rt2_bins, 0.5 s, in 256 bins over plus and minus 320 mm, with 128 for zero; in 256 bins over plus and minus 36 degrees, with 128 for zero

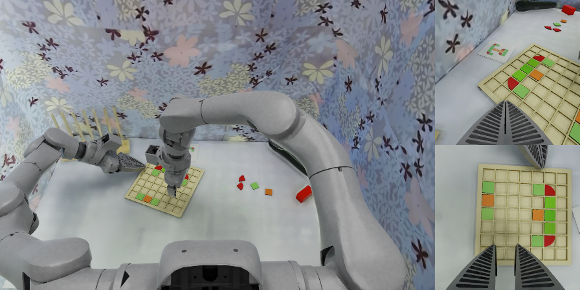R 470 118 64, 9 10 -99, 94 -35 5, 32. L 601 259 24, 25 -67 -70, -94 -35 0, 0. Camera -136 0 998, 66 -2 -75, -2 -100 2

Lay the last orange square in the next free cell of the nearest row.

0 150 39 120 94 133 156 182 128 128 128 128 128 128 255
